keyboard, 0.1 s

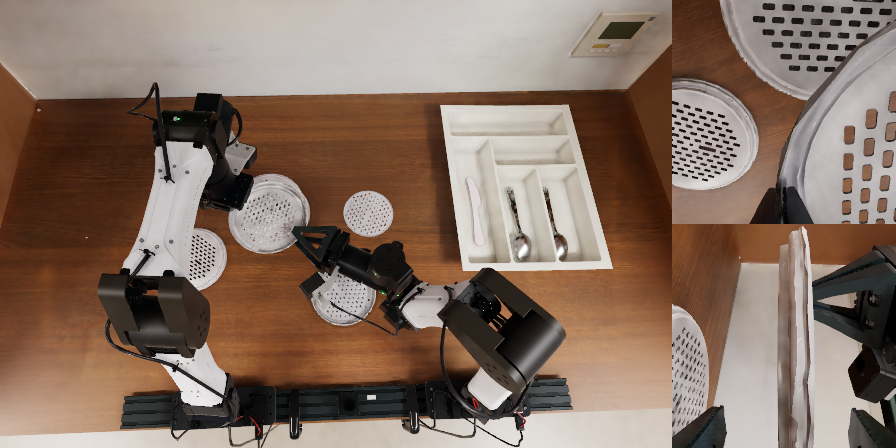R -54 749 261, -89 2 45, -1 -100 2, 49. L -187 736 319, 1 100 -2, 96 -1 -29, 3. Camera 931, 2 93 36, 100 -2 0

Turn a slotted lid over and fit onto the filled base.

R> x4 L> x3
